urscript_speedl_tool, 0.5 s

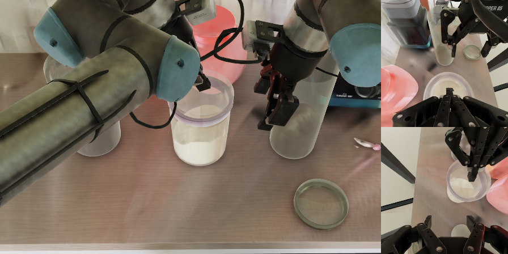R 118 679 558, -27 96 -1, 0 0 100, 76. L 17 674 612, 43 90 0, 1 0 -100, 0. Camera 861, -1 79 61, 100 1 0

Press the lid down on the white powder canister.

speedl(in_tool([0.000, 0.000, 0.000, 0.00, 0.00, 0.00]), a=5) # right
rq_move(34) # right
speedl(in_tool([0.004, 0.000, -0.008, 0.00, 0.00, 0.00]), a=5) # left
rq_move(255) # left
